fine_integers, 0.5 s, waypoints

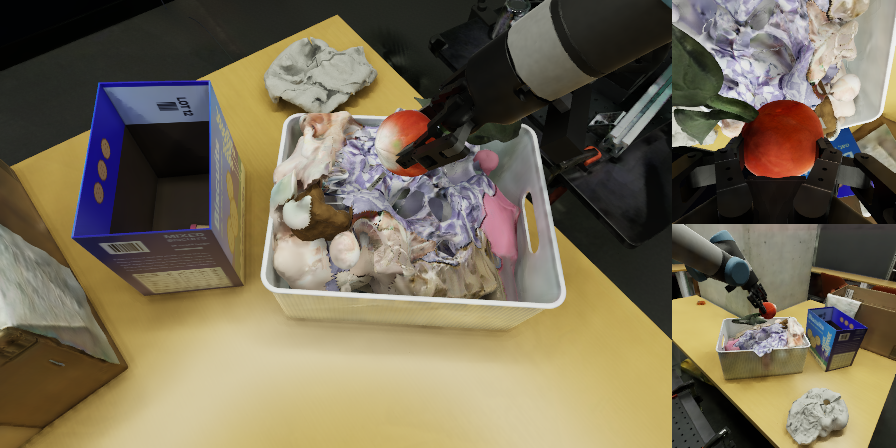R 614 -32 283, 30 -46 -83, 90 43 8, 55. Camera 893 143 686, -30 -34 -89, -74 67 -1
61442,-3237,28290,14028,21789,-3166,5469

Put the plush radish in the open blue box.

70879,-10265,29731,21565,16357,-452,1467
